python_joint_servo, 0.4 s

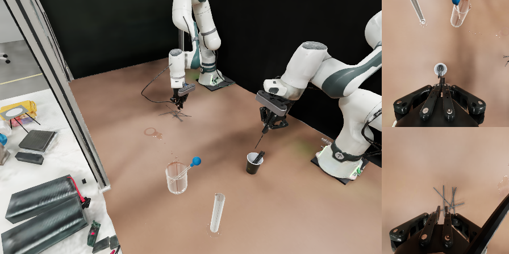R joints -16 19 45 -140 -23 152 -53, 411 -264 60, 0 5 -100, 99 15 0, 17. L joints -6 -38 -30 -158 -24 134 -17, 330 311 246, 18 -10 -98, 0 -100 10, 2. Camera 924 659 789, -41 -64 -65, -84 54 0
right.servo_j([-0.282, 0.323, 0.779, -2.441, -0.401, 2.657, -0.917])
right.gripper.move(0.017)
left.servo_j([-0.101, -0.662, -0.530, -2.762, -0.412, 2.335, -0.295])
left.gripper.move(0.002)

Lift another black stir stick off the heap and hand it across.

right.servo_j([-0.211, 0.356, 0.717, -2.409, -0.483, 2.631, -0.847])
right.gripper.move(0.016)
left.servo_j([-0.072, -0.687, -0.565, -2.764, -0.356, 2.307, -0.334])
left.gripper.move(0.000)
